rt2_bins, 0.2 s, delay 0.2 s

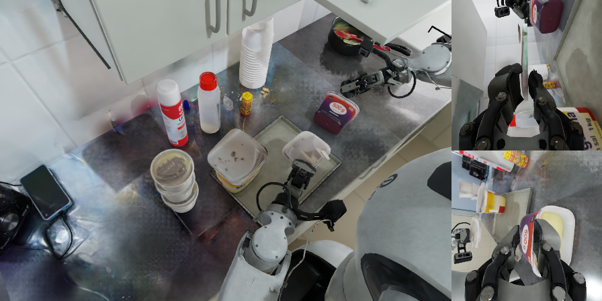R 380 -374 115, 59 70 -41, 16 -60 -79, 18. L 287 -44 144, 29 -95 -10, 0 11 -99, 8. Camera 169 358 820, 37 -37 -85, -69 -72 1

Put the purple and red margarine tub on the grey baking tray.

0 124 139 129 110 126 134 216 128 128 128 128 128 128 251
